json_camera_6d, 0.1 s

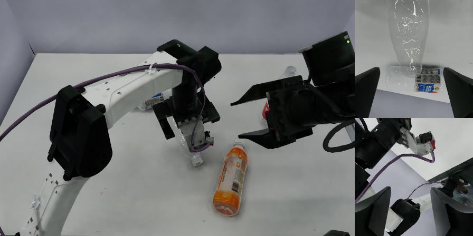R 125 1 511, -43 10 90, 23 97 1, 56. L 12 -4 768, 6 57 82, -93 33 -16, 91. Camera 709, 0 -63 -78
{"right": {"position": [0.125, 0.001, 0.511], "rotation": [0.872, -0.206, 0.445, 0.227, 0.974, 0.006], "gripper": 0.056}, "left": {"position": [0.012, -0.004, 0.768], "rotation": [0.365, 0.752, -0.549, -0.929, 0.332, -0.164], "gripper": 0.091}}

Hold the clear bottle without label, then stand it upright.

{"right": {"position": [0.125, 0.001, 0.511], "rotation": [0.873, -0.204, 0.444, 0.225, 0.974, 0.005], "gripper": 0.057}, "left": {"position": [0.011, -0.012, 0.784], "rotation": [0.357, 0.755, -0.550, -0.932, 0.327, -0.155], "gripper": 0.091}}
